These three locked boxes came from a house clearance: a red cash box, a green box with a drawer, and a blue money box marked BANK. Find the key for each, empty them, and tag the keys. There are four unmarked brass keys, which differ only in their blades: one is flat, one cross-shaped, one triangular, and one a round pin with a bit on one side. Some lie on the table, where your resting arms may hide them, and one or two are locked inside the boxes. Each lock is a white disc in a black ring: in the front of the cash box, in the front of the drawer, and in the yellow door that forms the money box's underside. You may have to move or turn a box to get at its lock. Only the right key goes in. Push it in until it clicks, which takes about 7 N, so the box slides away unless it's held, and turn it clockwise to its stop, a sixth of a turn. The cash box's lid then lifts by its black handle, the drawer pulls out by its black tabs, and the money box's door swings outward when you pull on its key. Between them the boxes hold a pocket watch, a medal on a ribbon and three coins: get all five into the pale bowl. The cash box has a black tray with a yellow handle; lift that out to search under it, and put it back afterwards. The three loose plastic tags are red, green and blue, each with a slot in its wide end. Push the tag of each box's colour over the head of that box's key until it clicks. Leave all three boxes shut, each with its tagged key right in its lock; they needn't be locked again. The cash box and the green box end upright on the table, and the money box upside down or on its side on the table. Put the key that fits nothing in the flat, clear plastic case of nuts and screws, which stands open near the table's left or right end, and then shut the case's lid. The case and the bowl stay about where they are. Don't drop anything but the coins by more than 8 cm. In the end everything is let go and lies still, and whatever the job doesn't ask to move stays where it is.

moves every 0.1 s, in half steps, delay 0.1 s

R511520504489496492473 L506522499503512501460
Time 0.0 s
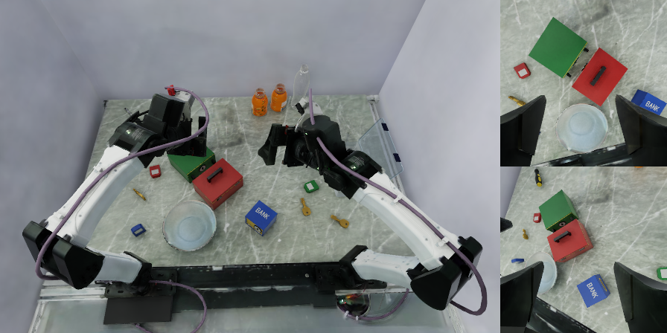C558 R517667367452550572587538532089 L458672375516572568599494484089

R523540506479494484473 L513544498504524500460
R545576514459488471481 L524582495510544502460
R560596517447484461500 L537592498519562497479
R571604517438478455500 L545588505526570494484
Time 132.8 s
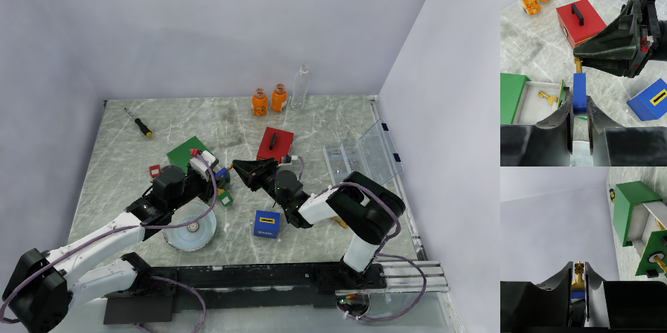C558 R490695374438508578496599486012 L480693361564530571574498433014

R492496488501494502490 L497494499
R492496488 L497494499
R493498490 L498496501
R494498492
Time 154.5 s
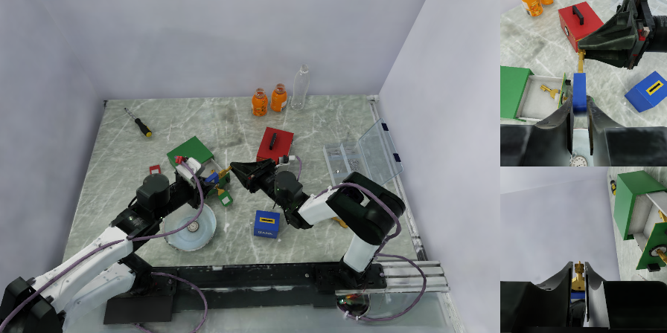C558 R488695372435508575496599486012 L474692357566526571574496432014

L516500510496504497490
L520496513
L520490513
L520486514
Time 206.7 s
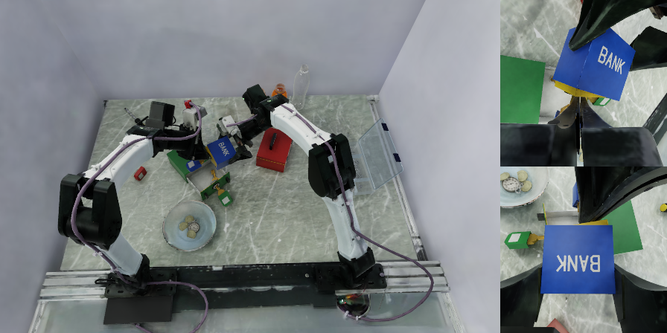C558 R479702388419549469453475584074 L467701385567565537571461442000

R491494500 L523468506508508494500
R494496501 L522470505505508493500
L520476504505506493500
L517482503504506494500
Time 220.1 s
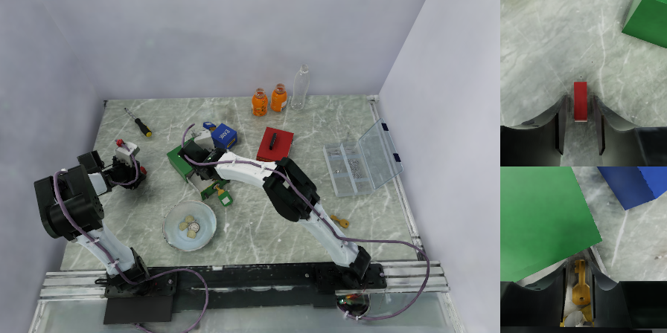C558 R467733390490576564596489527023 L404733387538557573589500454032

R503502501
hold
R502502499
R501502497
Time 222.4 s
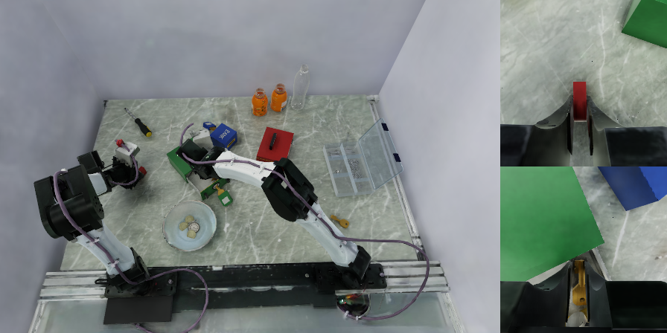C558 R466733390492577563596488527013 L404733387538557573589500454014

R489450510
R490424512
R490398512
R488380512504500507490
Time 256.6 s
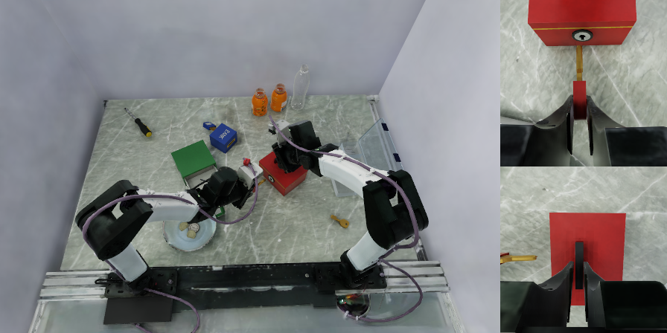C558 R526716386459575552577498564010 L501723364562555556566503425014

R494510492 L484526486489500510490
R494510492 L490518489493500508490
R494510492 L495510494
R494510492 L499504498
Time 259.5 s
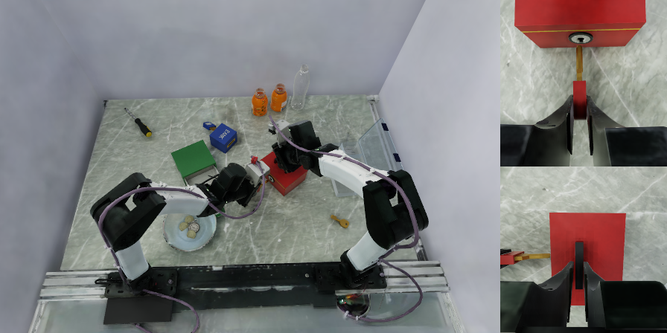C558 R526716386459575552577498564010 L506727368560559554565502424014

R494510492 L512502507
R494510492 L510502506
R494510492 L510500506
R494510492 L509500505
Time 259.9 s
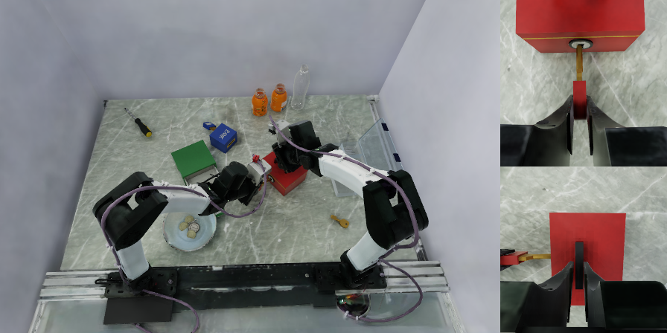C558 R526716386459575552577498564010 L507726369561558554565502424014

R494510492 L509498505
R494510492 L509498505
R494510492 L509496505
R494510492 L509496505
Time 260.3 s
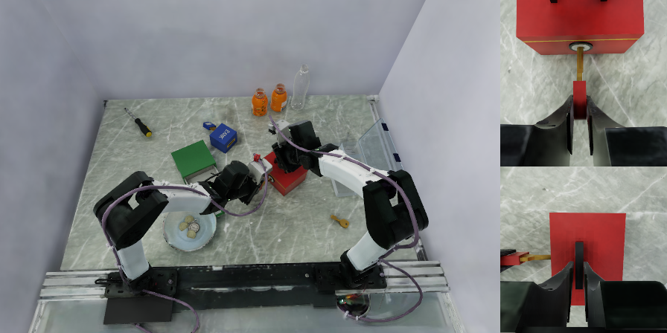C558 R526716386459575552577498564010 L507726369560559554565502424014

R494510492 L508496503
R494510492 L508496503
R494510492 L506496504
R494510492 L506496504
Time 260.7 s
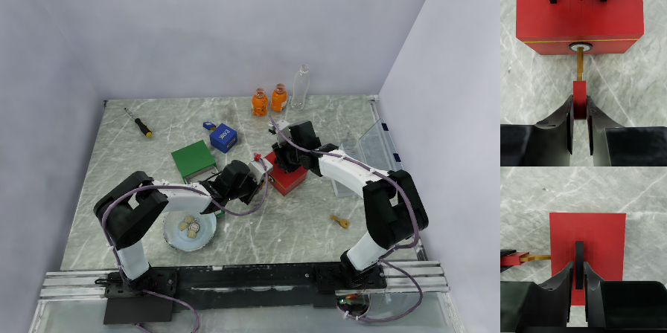C558 R526716386459575552577498564010 L507726369560559554565502424014

R494510492 L506496504
R494510492 L506496504
R494510492 L506496504
R494510492 L505496502
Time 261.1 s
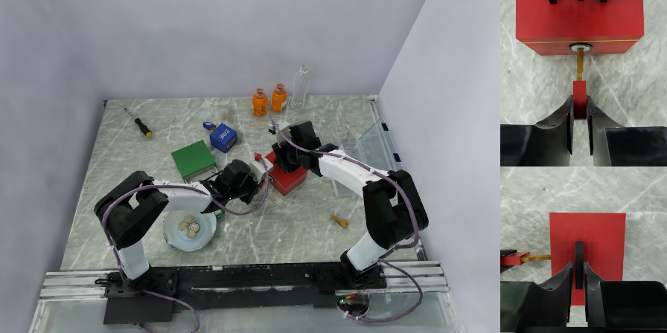C558 R526716386459575552577498564010 L508726369560560553565502424014

R494510492 L505496502
R494510492 L503496501
R494510492 L503496501
R494510492 L503496501
R494510492 L503496501
R494510492 L503496501
R494510492 L503496501
R494510492 L503496501
R494510492 L503496501
R494510492 L503496501
R494510492 L504500503505500496490
R494510492 L504502503507500492490
R494510492 L504504505508500489490
R494510492 L502506504511500486490
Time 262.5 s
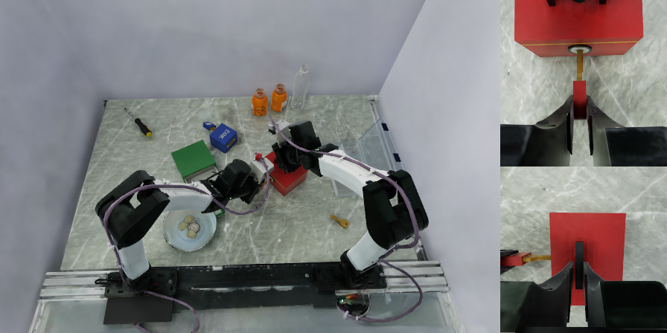C558 R526716386459575552577498564010 L508726369561559554565502424014

R486510485 L520506517505500491490
R486510485 L518504518503500492490
R486510485 L518500518502500495490
R487510486 L512488514505498493490
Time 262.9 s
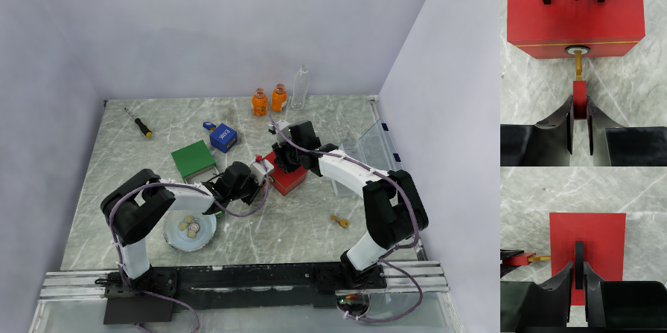C558 R526716386459575552577498564010 L510729370562558553564501423014

R487510486 L510486511505498493490
R487510486 L509488509504498494490
R487510486 L505492511
R487510486 L506492508
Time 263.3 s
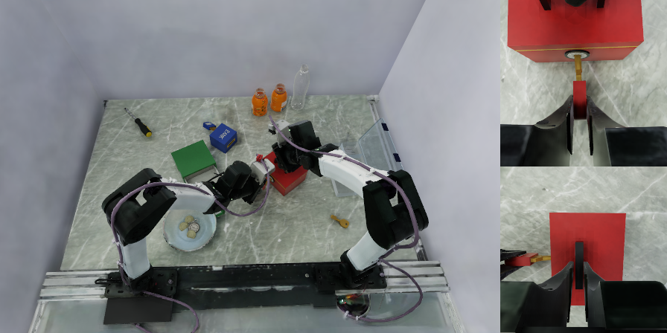C558 R526716386459575552577498564010 L510728370563557553564501423014

R487510486 L506492508
R487510486 L504492505
R486510485 L504492505
R487510486 L504494505
R487510486 L504492505
R487510486 L503494505
R487510486 L504494505
R487510486 L504494505
R487510486 L504494503
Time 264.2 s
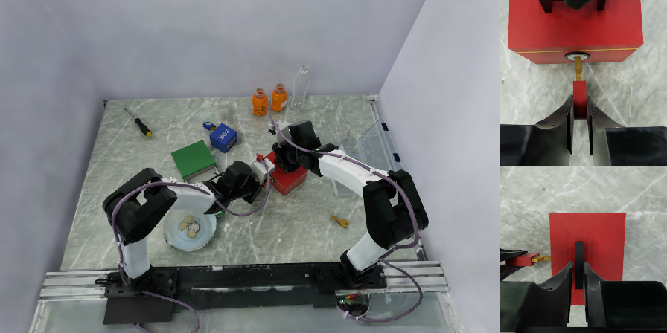C558 R526716386459575552577498564010 L511728371563556554564501423014

R487510486 L503492505
R487510486 L503492505
R487510486 L503492505
R487510486 L504492503
R487510486 L504494503
R487510486 L504494503
R487510486 L502494504
R487510486 L503494505512500507490
R487510486 L503494505523500515490
R486510485 L504496507542498531490
R487510486 L504496507555500544490
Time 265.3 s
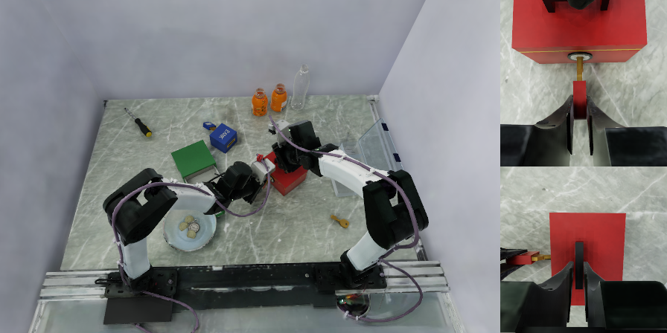C558 R526716386459575552577498564010 L510728371560556558565508425014

R487510486 L501496511566500552490
R486510485 L499494512570500557490
R484510486496494500491 L498494510574500560490
R481510485496494502491 L495494509575500561490
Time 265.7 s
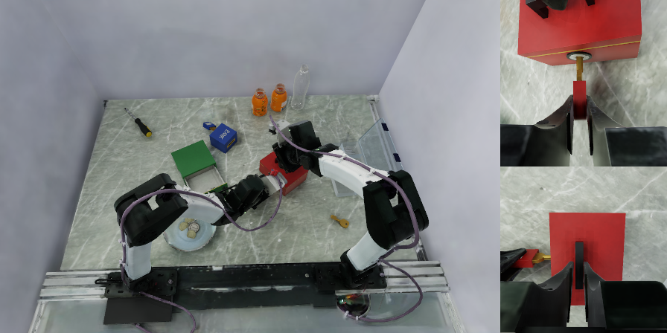C558 R527716386461575553578496563010 L511729371546549574558546433014

R479510484495492503491 L494492510572500560490
R478510482495492503491 L491492509567500559490
R476510483495492504491 L490492507559500551490
R475510481494490505491 L489492505550500547490
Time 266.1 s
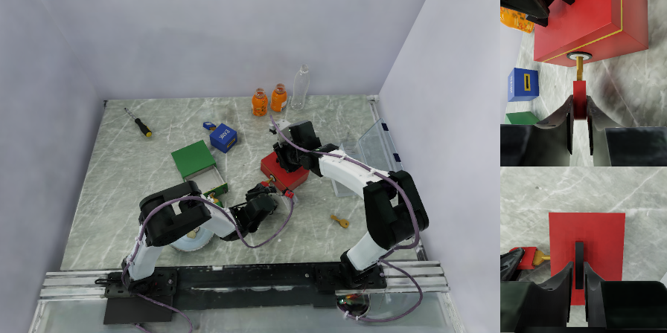C558 R528716387462576554578495562010 L512729372535533588542578454014

R473510482494490505491 L491492504539500539490
R473510482494490505491 L493492504529502532490
R473510482494490505491 L494492501519502524490
R473510482494490505491 L494494501512502519490
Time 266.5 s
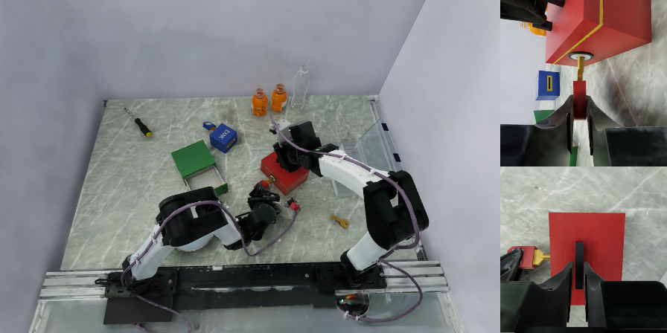C558 R528716387462576554578495562010 L512728372531522592532589468014

R473510482494490505491 L496494500505502515490
R473510482494490505491 L496498500504502512490
R473510482494490505491 L497498499503502510490
R473510482494490505491 L497498499503502510490
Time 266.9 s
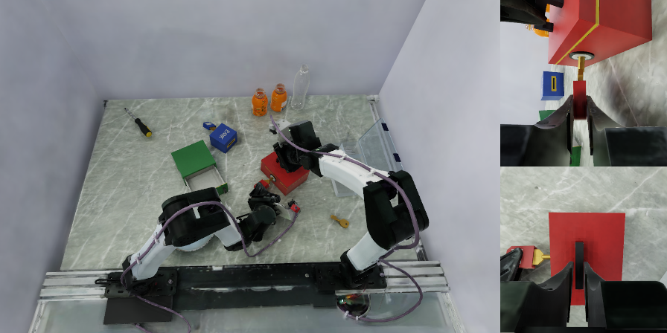C558 R528716387462576554578495562010 L511728372531521593530591470014

R473510482494490505491 L497496499502502508490
R473510482494490505491 L497498499501502506490
R473510482494490505491
R473510482494490505491
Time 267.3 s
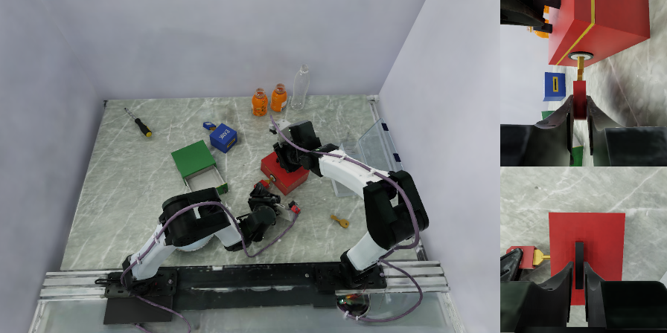C558 R528716387462576554578495562010 L512728372531521593527592470014

R473510482494490505491 L496498500
R473510482494490505491 L496498500
R473510482494490505491 L496498500
R473510482494490505491 L496498500
R473510482494490505491 L496498500
R473510482494490505521 L496498500500500500518
R473510482494490505521 L496498500500500500518
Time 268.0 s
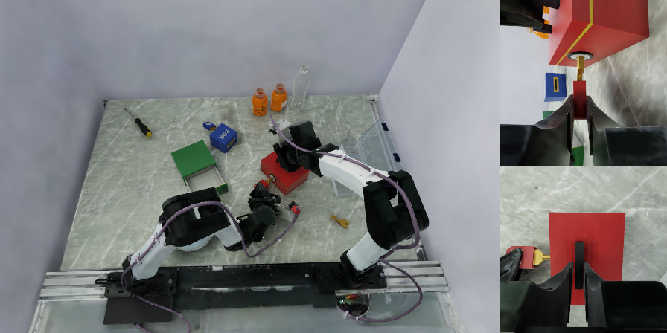C558 R528716387463576553578495562011 L512728372531521593526592470014

R471508483494490505519 L489490478500498500516
R468486507505492511500 L478500455495498507500
R476486510506496508500 L466502439488500508500
R480486514506498508500 L457494432486498503500
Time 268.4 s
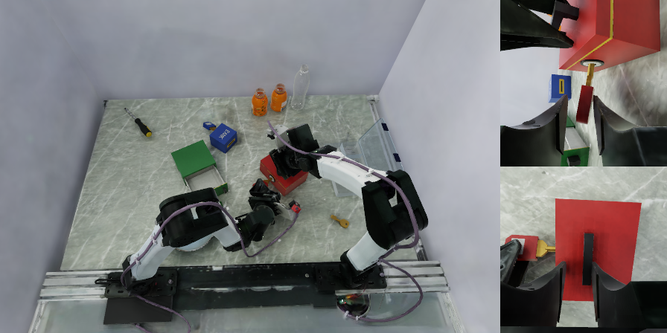C558 R526719382461579547576499565030 L512723369534518592529592472031

R486472516507500505500 L440488451471496490500
R492456520508500503500 L427488474458496478500
R494454519513502491500 L409502487437500471500
R493454517519504480500 L398524492422506469500
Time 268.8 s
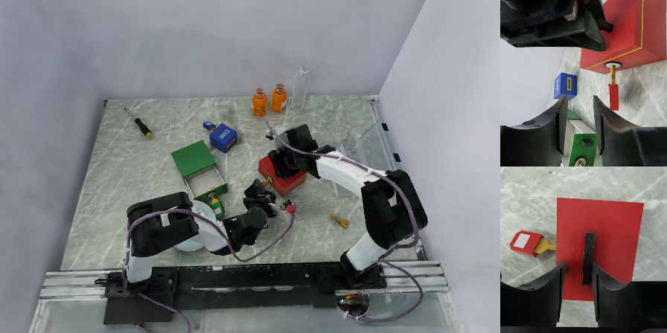C558 R526719380461580544575500566030 L507705365540515590548581466031

R495456522531508458500 L397546486410512471495
R500458527540512440500 L404564473401520471495
R509460531544516427500 L414580462397524473500
R518464536548520421500 L423592453393528472500
